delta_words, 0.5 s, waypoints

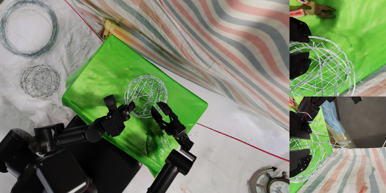R 53 1340 14, -60 23 77, 80 14 58, 22. L -95 1424 20, 21 89 39, 91 -33 26, 20. Camera 1493, 0 100 5, 100 0 0

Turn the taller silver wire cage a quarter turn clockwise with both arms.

R left 5 down 2 away 8 tipaway 0 close 22 L right 2 down 7 away 3 tipaway 0 close 20
